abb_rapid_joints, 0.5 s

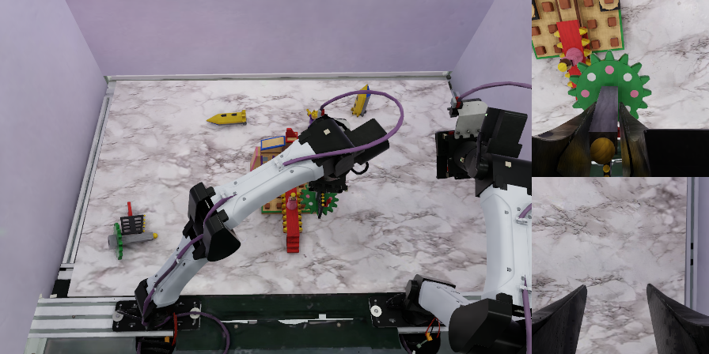R joints -14 62 65 -48 -4 -17, 280 -375 224, 70 -12 -70, 1 -98 17, 56. L joints -64 129 142 -88 -23 -53, 242 -84 188, 44 -4 -90, -11 -99 -1, 18. Camera -166 52 944, 50 -1 -87, -1 -100 0
T_ROB_R: MoveAbsJ [-14.3,62.2,65.1,-47.6,-3.8,-17.4], vmax, fine, tool0;
T_ROB_R: g_MoveTo 55.5;
T_ROB_L: MoveAbsJ [-64.2,129.2,141.9,-87.7,-22.7,-53.4], vmax, fine, tool0;
T_ROB_L: g_MoveTo 18.0;

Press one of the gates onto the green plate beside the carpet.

T_ROB_R: g_MoveTo 56.1;
T_ROB_L: MoveAbsJ [-62.8,136.1,144.5,-83.8,-26.2,-57.5], vmax, fine, tool0;
T_ROB_L: g_MoveTo 0.0;
